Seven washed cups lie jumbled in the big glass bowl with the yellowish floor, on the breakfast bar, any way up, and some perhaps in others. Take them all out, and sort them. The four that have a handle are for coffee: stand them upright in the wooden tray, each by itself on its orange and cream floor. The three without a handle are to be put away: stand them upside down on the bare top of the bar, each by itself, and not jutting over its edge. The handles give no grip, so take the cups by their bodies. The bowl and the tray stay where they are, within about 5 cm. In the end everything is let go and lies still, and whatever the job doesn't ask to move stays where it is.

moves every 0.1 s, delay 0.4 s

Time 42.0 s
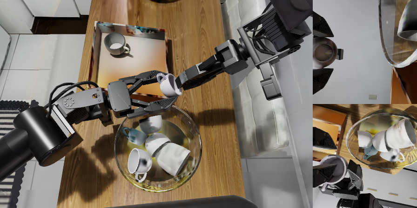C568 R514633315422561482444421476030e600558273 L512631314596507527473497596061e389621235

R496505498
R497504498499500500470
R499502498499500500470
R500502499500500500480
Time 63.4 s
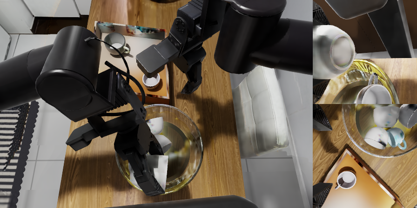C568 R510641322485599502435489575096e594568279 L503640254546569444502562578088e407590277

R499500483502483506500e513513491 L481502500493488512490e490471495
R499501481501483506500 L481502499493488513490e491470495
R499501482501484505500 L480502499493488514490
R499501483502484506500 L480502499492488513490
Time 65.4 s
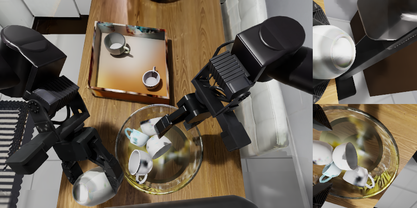C568 R508655286457588477422452461096e603585272 L466644249529566431408538498088e399554270

L477527495487491512490e497527505
L479528495487489511490
L479531495488490510490
L480531494489492509490
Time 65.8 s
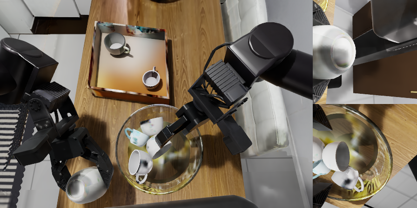C568 R507658283457586474427450453096e601588272 L458652249528560425404520480088e401557272

L487522494492495507490e491527496
L492520495495499504490e488526493
L499518497
L499518496498499500490
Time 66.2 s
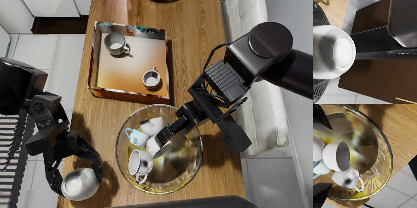C568 R507658283457586474427450453096e601588273 L451663249532553421407502463088e400568274

L499514497
L499511497
L499509497e495512495
L499508497e495511495
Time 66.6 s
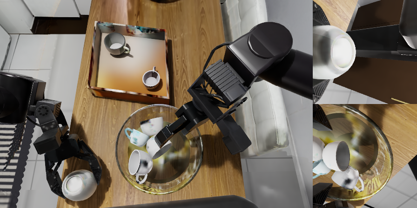C568 R507658283457586474427450453096e601588273 L448671248531551420408496462088e399576273

L500507498
L499507498
L499508498
L499505498
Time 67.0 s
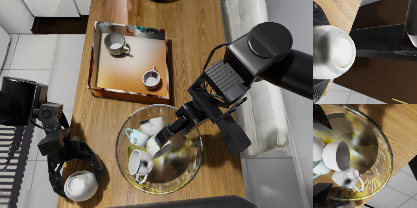C568 R507658283457586474427450453096e601588273 L449674248532551420408496461088e399581273

L499502497499500500515
L500500498499500500515
L500500498499500500514
L498501497500501500508
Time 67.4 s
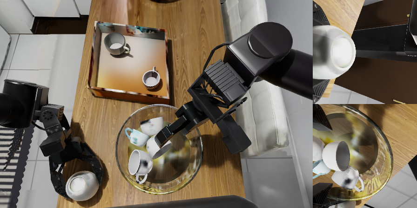C568 R507658283457586474427450453096e601588273 L448677248532550420408496461088e399583272

L498501497
hold
hold
hold
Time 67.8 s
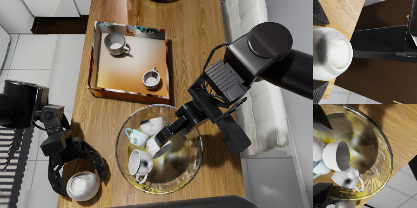C568 R507658283457586474427450453096e601588273 L448677248532550420408496461103e399584272

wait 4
R501498499505501501460 L496489509
R502496499509502501460 L492478519
R502496497507501501460 L493483518
R502496497508501501460 L493482517
R502496497511502501473 L491475519
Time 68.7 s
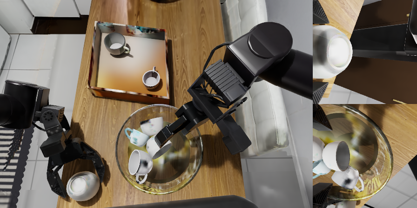C568 R507658284457587477427451453090e602588271 L448675248532549419408496462103e399583272

R502495496511501501483 L491473522e492486494
R503495495510501501494 L494470514e487482489
R503495496511502501500 L500465507
R503496496512502501500 L500462505
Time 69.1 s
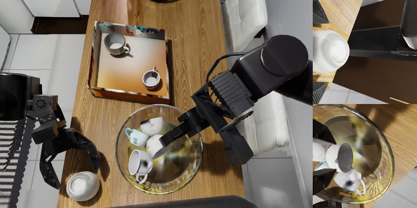C568 R508657284455589491426457448037e608588267 L445666255532549419408496461103e397577272

R503497495514502502500 L499462504
R503498494515502502500 L499462503e484478480
R502499492509501501500 L499476503e487489484
R502502493510501501500 L502490504
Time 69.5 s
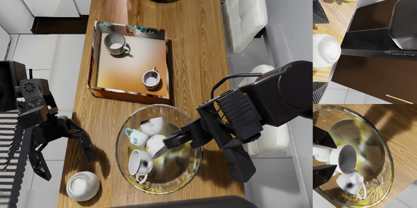C568 R509655283455589507425466444032e614588260 L444653258531549419408496462103e393570268

R504505498515503502500 L500498502
R504512490515503502500
R504517488515502501500
R503520486513502501500
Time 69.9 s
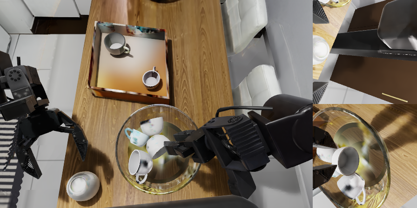C568 R510654284454585527423477440032e619589253 L444644259532550419408496462103e390563264

R503521486511502502500e506520476
R502521488507501501500
R500520490503501501500
R496516499
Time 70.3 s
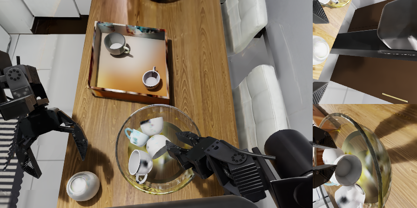C568 R511659284455574550421493439032e622594245 L444644259531550419408496462103e390563264

R494515502500501500500
R493511506
R496508503
R497506503
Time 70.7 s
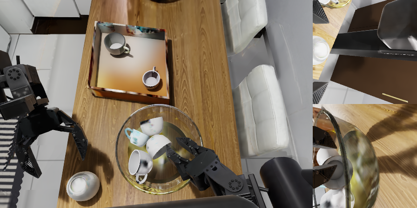C568 R511666282455569557420497440032e622600240 L444644259531550419408496462103e390563264

R496505503
R496505503
R496505503
R497504502
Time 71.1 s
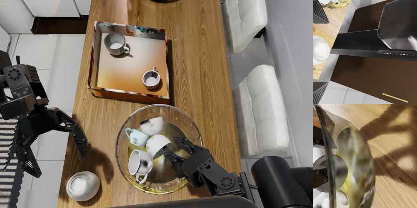C568 R509669285455568558420498441032e620603242 L444644259531550419408496462103e390563264

R498503502
R498504502
R498503501
hold
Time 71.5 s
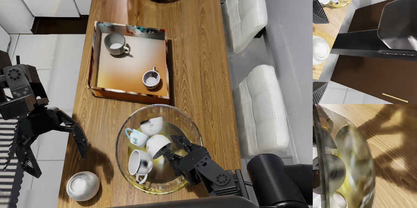C568 R508671286455568558420498441032e619605243 L444644259531550419408496462103e390563264

R500500499500500500468
R500500499500500500468
R500500499500500500479
R502505498499499499488
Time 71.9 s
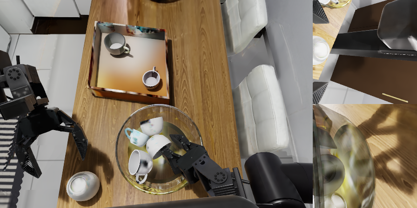C568 R507672287455568558420497441032e618605244 L444644259531550419408496462103e390563264

R502504498499499499488
R503504498499500499488
R503504498
R503504498
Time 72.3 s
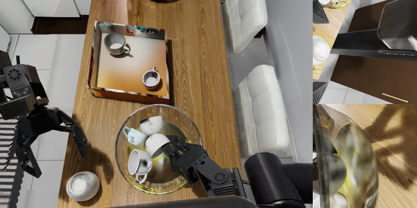C568 R507671287454567558420497440013e618605244 L444644259531550419408496462103e390563264

R503504498
R503504498
R503504498
R503504498
R503504498
R503504498
R503504498
R503504498
R503504498
R503504498
R503504498
R505496498 L506496508505500499490
R507488499 L512492517509501497490
R506476502 L517487525514502495491
R501465506 L518486528516502494500
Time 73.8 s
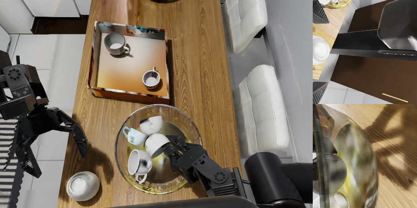C568 R507671287454567558420497440013e619605244 L444644259531550419408496462103e390562264

R499473506 L512489519510501496500
R498471509 L510491516509501497500
R499465510 L513491518511501496500
R498459515503499501490 L514489520512501495500e498498497
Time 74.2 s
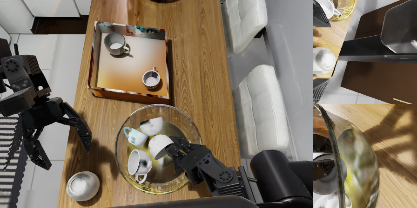C568 R509665286456570556420496441012e620601244 L450640268534561429407509463093e390560264

R494463520506496506490 L515488523513502495500e498500497
R490465524509492511490 L518486527515502494500
R495478517506495508490 L513491518510501496500
R496485516506496508490 L513490518510501496500
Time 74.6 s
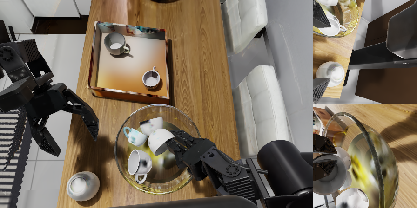C568 R509654288455570555420496440012e622596245 L455636275537569438408519467092e390557263

R490486516507492512490 L517488524514501495500
R496493511504495508490 L513489519510501496500
R497495510504495507490 L512489519510501496500
R490488513506492512490 L516488524514502495500
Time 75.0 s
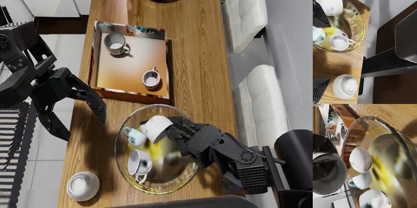C568 R505644295440557556428492431012e625591241 L461632283541576449409530472092e390556263

R496494511504496508490 L513490517510502496500
R496495511504495508490 L514489518510502496500e500504501
R490488512506491512490 L517488524514502495500e499505501
R496493512505495508490 L514490517510501495500
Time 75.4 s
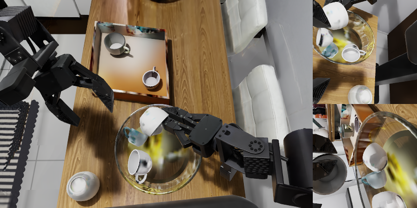C568 R502640301427542553438488423012e626590237 L467627293546581463411541480092e391555263

R494494510504495508490 L513491517509501495500
R489488512506491511490 L516489524513501495500
R493492511505494508490 L513491517510501496500
R494492512505494509490e493516505 L513491516510501496500
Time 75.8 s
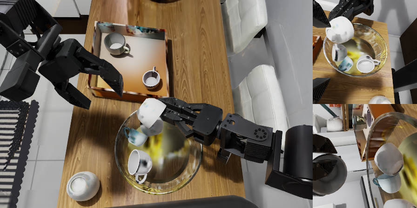C568 R500638305418530549445487417012e626592237 L473622301550583475413549489092e391555263

R489487513507491513490 L516490522512502495500
R489487519507491514490 L517487520512502495500
R489487518507490514490 L514491517510501496500
R489486519508491514490 L508496508505501498500
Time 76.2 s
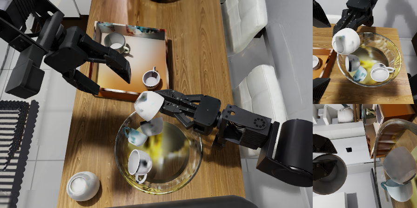C568 R496634309410515540458487410012e623597240 L478619309555583488417555499092e392555264

R490487518508492513490 L503500500
R493491512505495508490 L501501498
R495492511504496507490 L501501498
R495489508504495508490
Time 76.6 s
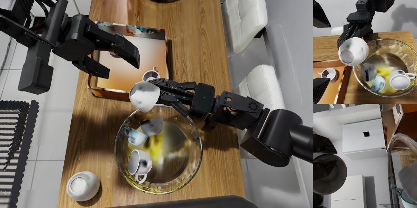C568 R492629316404493527474491404012e617606245 L483615316560580499420560508092e392555264

R494491509504496507490
R495492508504497506490
R498493506502498504490
R498493505502498503490
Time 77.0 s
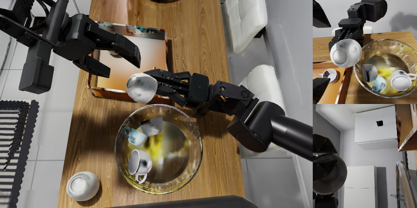C568 R490626319404480518483495402012e609613250 L483615316560580499420560508092e392555264

R497492505503498504490
R496490506503497505490
R497491506503497505490
R499493505502499503490
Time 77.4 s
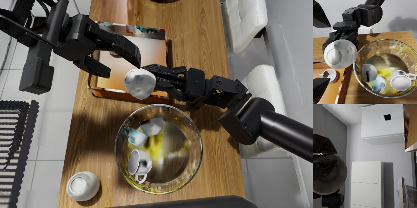C568 R488626321404475513488497401012e604617254 L483615316560580498420560508092e392555264

R500494503
R500494501
R500494501
R500494501
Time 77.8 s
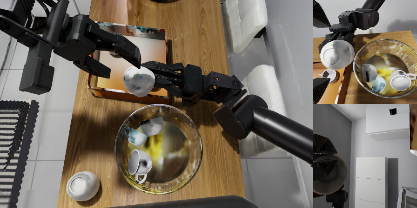C568 R487624323405470509491499400012e600619256 L483615316560580498420560508092e392555264

R500495501
R500497500
hold
hold
hold
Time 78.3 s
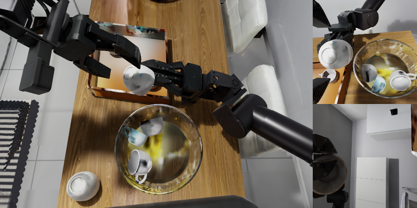C568 R487623323405470509491499400012e600619256 L483615316560580498420560508092e392555264

hold
L505509500499501499500
L511518500499501497500
L513521500
L512518499
L511513499
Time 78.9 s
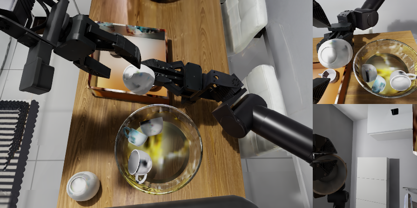C568 R487623323405469509491499400012e600619256 L484616316560580498421560509092e393556265

L508509500
L507507500
L506507500
L505506500
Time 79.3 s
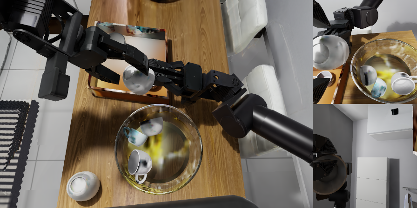C568 R487623323405469509491500400012e600619256 L489623316562579497422562508092e394559267

L505505500
L505504501
L504504501
L504504501
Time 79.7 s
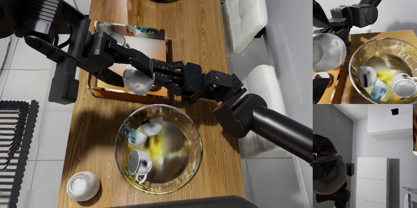C568 R487623323405469509491500400012e600619256 L491626315562579497422562508092e395560268

L502503501499500500460
L501501500499500500460e500505501
L500500501500500500460e499505500
L500500501500499499460
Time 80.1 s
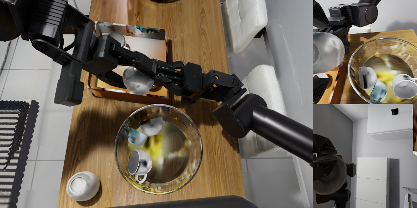C568 R487623323405469509491500400012e600619256 L493628316562579497422562508092e396561269

L500500501500499500460
L499500501500500500460
hold
hold
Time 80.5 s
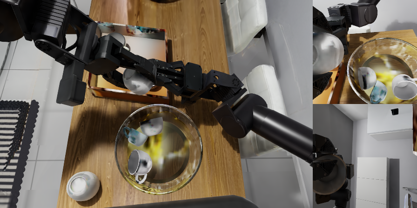C568 R487623323405469509491500400012e600619256 L493628315562579496422562508074e396562270

hold
hold
R500500500500500500516
R500500500500500500516
